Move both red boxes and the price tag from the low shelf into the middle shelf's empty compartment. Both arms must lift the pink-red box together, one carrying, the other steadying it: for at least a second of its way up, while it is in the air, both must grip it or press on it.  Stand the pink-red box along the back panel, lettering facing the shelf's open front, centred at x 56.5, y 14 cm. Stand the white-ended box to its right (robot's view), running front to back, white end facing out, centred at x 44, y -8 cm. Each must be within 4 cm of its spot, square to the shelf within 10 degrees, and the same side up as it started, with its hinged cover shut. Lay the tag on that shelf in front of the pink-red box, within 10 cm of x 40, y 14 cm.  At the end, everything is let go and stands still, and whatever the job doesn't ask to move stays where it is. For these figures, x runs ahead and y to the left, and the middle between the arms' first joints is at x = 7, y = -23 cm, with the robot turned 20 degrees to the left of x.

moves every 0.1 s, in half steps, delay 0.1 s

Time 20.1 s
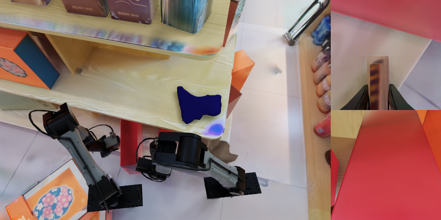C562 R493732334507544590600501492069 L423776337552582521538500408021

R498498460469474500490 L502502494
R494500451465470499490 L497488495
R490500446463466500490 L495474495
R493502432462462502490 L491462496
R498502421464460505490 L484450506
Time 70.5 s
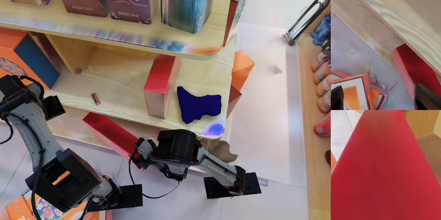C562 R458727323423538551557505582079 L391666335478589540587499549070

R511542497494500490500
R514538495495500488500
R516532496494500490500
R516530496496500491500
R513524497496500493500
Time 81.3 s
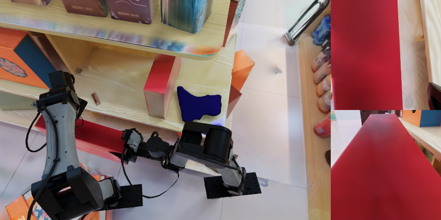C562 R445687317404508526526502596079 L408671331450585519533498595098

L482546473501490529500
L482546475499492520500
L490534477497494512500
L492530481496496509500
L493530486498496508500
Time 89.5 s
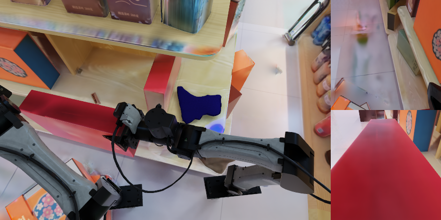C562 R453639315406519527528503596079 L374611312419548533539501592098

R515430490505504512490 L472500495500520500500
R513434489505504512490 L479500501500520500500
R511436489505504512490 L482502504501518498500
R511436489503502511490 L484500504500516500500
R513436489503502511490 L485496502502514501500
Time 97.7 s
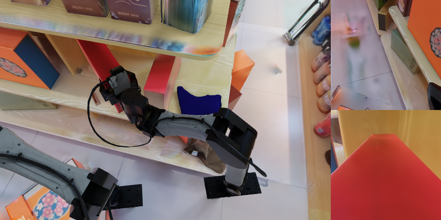C562 R448641362445498584584500555079 L366611307423548542549501587098

R500516500
R500516500
R500516500
R500514500
R500514500
R500514500
R500512500
R500512500
R500512500
R500512500
R500512500
R500512500
R500510500
R500510500
R500510500
R500510500
R500510500
R500508500
R500508500
R500506500
R500508500
R500506500
R500506500
R500506500
R500506500
R500506500
R500506500
R500506500
R500506500499500498514 L518516517501516498460
R500506500499500498512 L534532536499532498460
R503476495500500500510 L549548548497544497460
R503408488507500512500 L558558555497550495460
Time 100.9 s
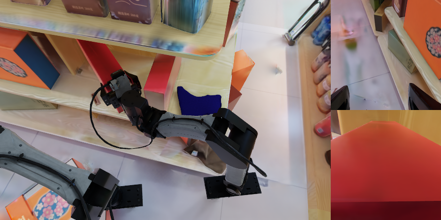C562 R449648362445505584584496555090 L368613310427547549556501583048

R503390488509500515500 L549550548497544495460
R508348479513500522500 L548546546497542495473
R508348484514500526500 L536534534499532496489
R512338476514500524500 L542538538499532496500
R513338468513500522500 L545542541499536498500
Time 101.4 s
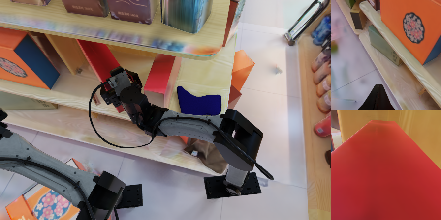C562 R450642361446508583583494555090 L374619315438548561571502571000

R510356472513500522500 L541538534499530496500
R509368480514500524500 L531528525499522496500
R520382462508500517500 L535532530499526496500
R528384441501500511500 L544542536499532496500
R535362422499498512500 L551550542497540495500
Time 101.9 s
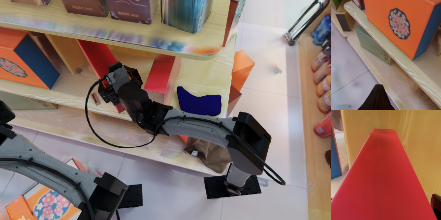C562 R452636356445514582582491556090 L378623319446549569579502561000

R529356444504500524500 L543540534499532496500
R523368467507502529500 L535528526499524498500
R532398459503502521500 L540532527501526498500
R543416439496500514500 L547540533501532496500
R554408421496498515500 L554550537499538496500
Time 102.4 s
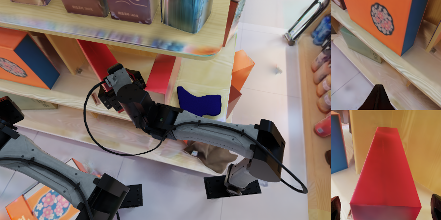C562 R456629346444520580581491558090 L382627323456549575587502550000

R549404441499500520500 L547542533499534496500
R552420443497500520500 L549542534499534496500
R555444442493500513500 L553544535501536496500
R560452429491498510500 L558552538501540496500
R549446447496500515500 L550542530501534496500
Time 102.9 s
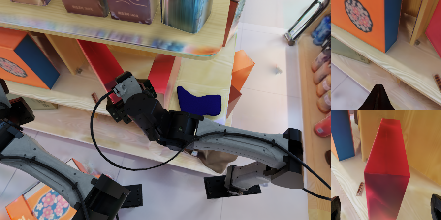C562 R466625333442528577578492562090 L388633328470550581594501534000

R551450449496502515500 L552540528501534496500
R556464446493500511500 L554542531501538496500
R562470436490498508500 L559552534502542494500
R550458453494500515500 L550544530502534494500
R549456455493502517500 L550550530502534494500
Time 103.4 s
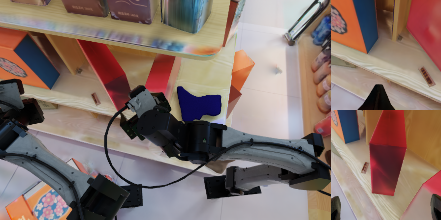C562 R476626321441535573576493565090 L394638332485550586599502517000

R555468450491500512500 L554552531502536494500
R561472440489498510500 L560560532500540492500
R549460457493502517500 L549550525500534492500
R528452480496506522500 L556556529502538492500
R513454497501506521500 L567562534502546494500
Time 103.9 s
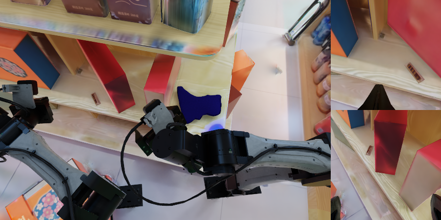C562 R485628312441543569574494567090 L399645337499549587600502500000

R508456500501504519500 L565558530500540492500
R506456500502504517500 L567562530502542492500
R506456500502504517500 L572564532504546493500
R506456500502502517500 L568558526504542493500
R506458500502502515500 L570562525504542493500
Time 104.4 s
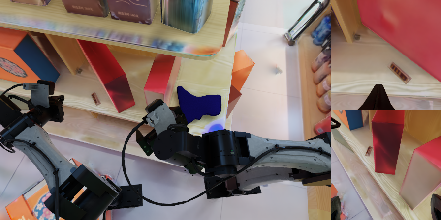C562 R485627312441541570575496566090 L408655344521549585597501476000

R506464500501502511500 L574562526506546493500
R502474499502502509500 L571558521503542490500
R500488500 L572562519503542490500
L572556519506540493500
L572558517506540491500
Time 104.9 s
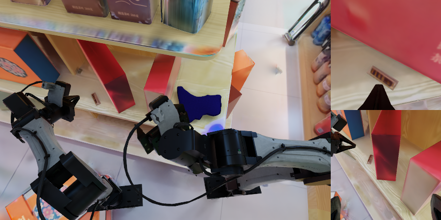C562 R486623312440537571576500565090 L416664350539547579589502455000

L558544507503530490500
L553538504503526490500
L551532503504524491500
L551534501503524490500
L548536498501522490500
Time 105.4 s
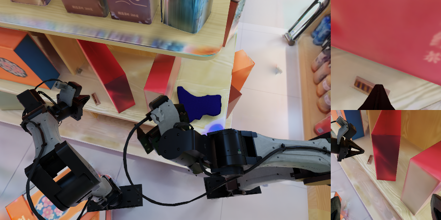C562 R486622312440537571576500565090 L421670353549546574582503443000

L544530497501520490500
L542528497501518490500
L542528497501518490500
L540526496501516490500
L540526496499516489500
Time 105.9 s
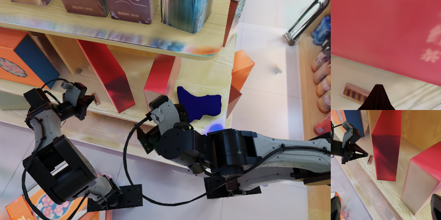C562 R486622312440537571576500565090 L424673355554545571578503438000

L537522493499514489500
L534518490499512489500
L530514489499510489500
L530512489499508489500
L528512489499508489500
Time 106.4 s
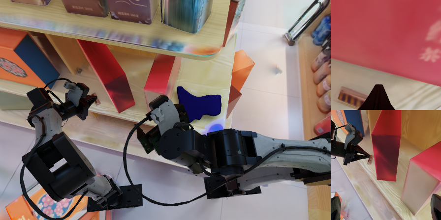C562 R486622312440537571576500565090 L425674355556545569576504436000

L528514489497508489500
L523510492498506491500
L516508494498504493500
L509506496
L502502499
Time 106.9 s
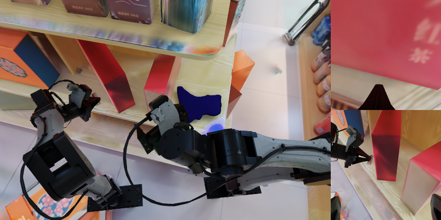C562 R486622312440537571576500565090 L429675354560543567574500433000

hold
hold
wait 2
L523508514500502500500
L548514529
L566514538497496497500
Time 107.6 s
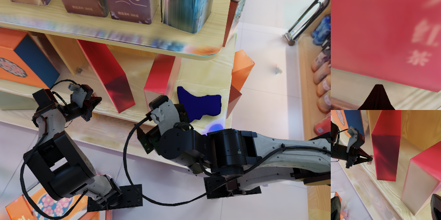C562 R486622312440537571576500565090 L433676357562541566572504430000

L568510539491488496500
L545502526489484495500
L543496532489478495500
L545494543492474498500
L536492536492478498500
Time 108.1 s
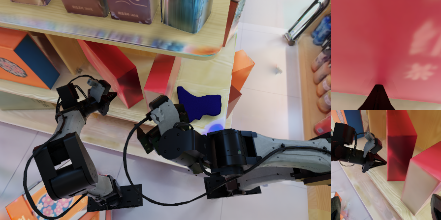C562 R486623312440537571576500565090 L446679364561541568573503432000

L532494542490474497500
L531492554494472500500
L527492548498476501500
L524496556496474499500
L523496570498470501500
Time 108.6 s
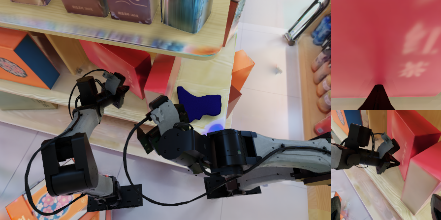C562 R486623312440537571576500565090 L457679371557542571578500437000

L517494562498474501500
L513480576501472502500
L511466590508470502500
L509462583510474503500
L502464579510474503500
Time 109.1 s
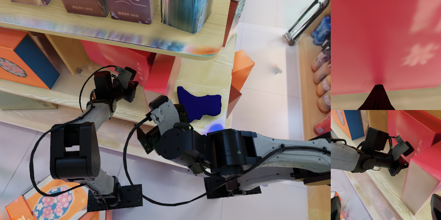C562 R486623312440537571576500565090 L466683380551546572583497444000

L497462576510474503500
L498460576512476503500
L496460569512478501500
L491460558512480501500
L490460553512482501500
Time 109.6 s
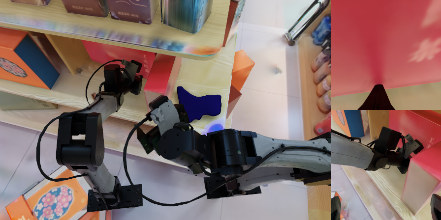C562 R486623312440537571576500565090 L469683388546547575586497449000

L489458551512482501500
L491458551512484501500
L491458549514484502500
L491458549514484504500
L491460549512484503500
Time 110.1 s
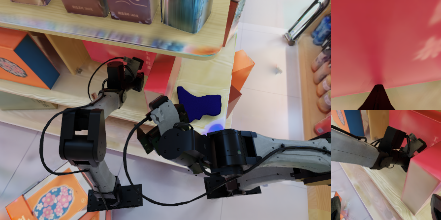C562 R486623312440537571576500565090 L470683392544547576588497452000

L488458544512486501500
L486460538512486501500
L485462533510488501500
L483462533512488501500
L486462531512488501500
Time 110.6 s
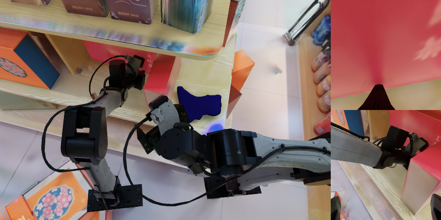C562 R486623312440537571576500565090 L471683394543547577588497453000

L484462531512488501500
L487464527510490503500
L491472518508492502500
L494484509504496501500
L498496501
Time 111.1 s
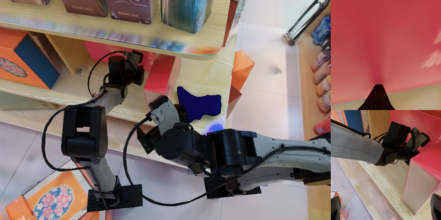C562 R486623312440537571576500565090 L469679398538544581590500457000

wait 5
L491490473
L482482443
L474476417
L479486422
L470494424494498500500
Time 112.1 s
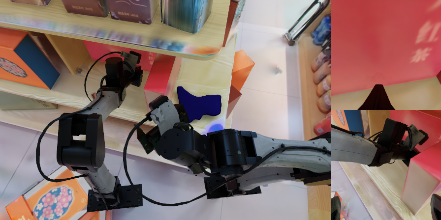C562 R486623312440537571576500565090 L466672391537541584591502459000

L466506419489498501500
L458502408487496501500
L468498427492498500500
L466494431491496502500
L464502426487494501500
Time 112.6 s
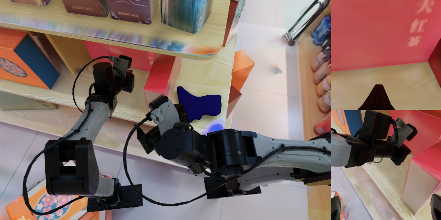C562 R486623312440537571576500565090 L460666380532544584593501464000

L454500417487492503500
L464500434491494502500
L463500436491494502500
L461508430487492503500
L454500424485490502500
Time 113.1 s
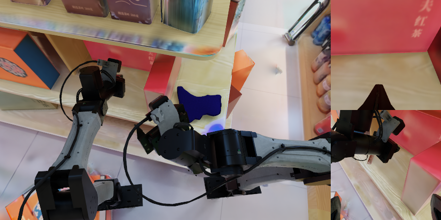C562 R486623312440537571576500565090 L451660368525549584596499472000

L466498439491494502500
L465492443493494502500
L462488440491492504500
L459476435493492504500
L469466453
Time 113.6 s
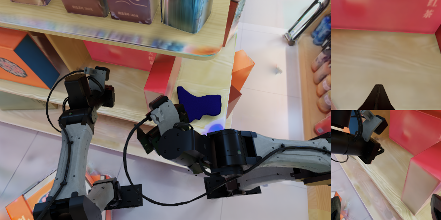C562 R486623312440537571576500565090 L442657355517556581598498481000

L473468460501498502500
L479480461498500501500
L484484465498500499500
L489482470500502500500
L493484473
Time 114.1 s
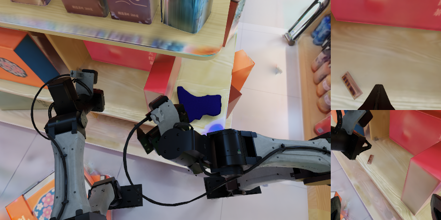C562 R486623312440537571576500565090 L436652348510557581599500487000

L496490476500504500500
L499492479
L501492480500504500500
L499492479
L499492479
